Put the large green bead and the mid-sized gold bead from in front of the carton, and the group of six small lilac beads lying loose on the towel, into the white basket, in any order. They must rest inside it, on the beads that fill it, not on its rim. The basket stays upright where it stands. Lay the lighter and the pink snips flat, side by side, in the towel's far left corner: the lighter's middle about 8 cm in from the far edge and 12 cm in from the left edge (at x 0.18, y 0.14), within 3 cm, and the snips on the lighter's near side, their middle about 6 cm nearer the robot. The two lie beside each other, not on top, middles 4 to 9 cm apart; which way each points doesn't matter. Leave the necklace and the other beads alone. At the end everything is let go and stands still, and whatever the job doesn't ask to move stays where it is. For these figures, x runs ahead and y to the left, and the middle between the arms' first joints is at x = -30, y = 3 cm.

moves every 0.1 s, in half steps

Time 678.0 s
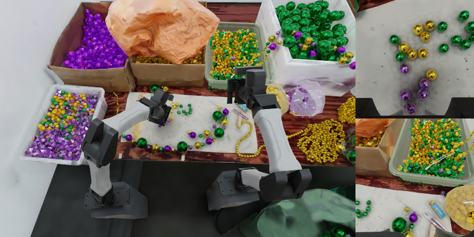C562 R560681373495567574600502505073 L474731366514593534593500463036

L492548499
L492534499
L491528496
L489528495
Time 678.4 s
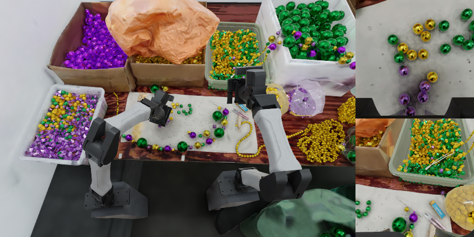C562 R560681373495567574600502505073 L475732366514593534593500463036

L490528494
L488528493
L490526492
L492520494
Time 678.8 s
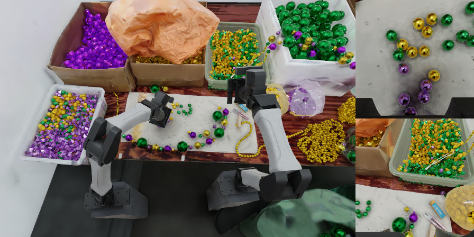C562 R560681373495567574600502505073 L474735365512594533593501463036

L496508500
hold
L500496504
L501496503
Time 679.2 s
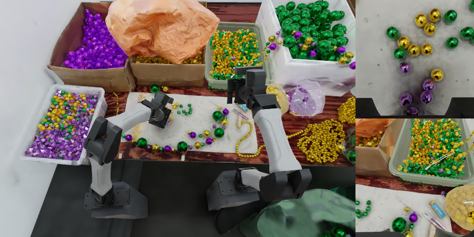C562 R560681373495567574600502505073 L473736365512594532593501463036

hold
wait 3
L502498501503500499464
L502498501503500499464
L500498500501500498477
